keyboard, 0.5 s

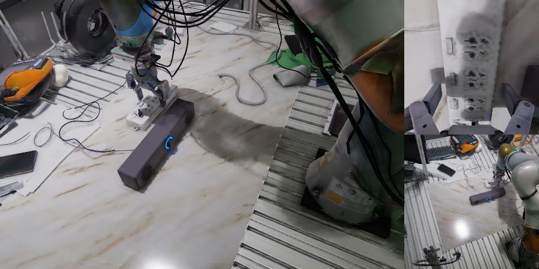R -198 627 712, 0 100 -1, 89 0 -45, 87. Camera 654, -4 74 67, 100 5 0

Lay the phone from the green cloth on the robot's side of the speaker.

> d85 r24 w57 q5
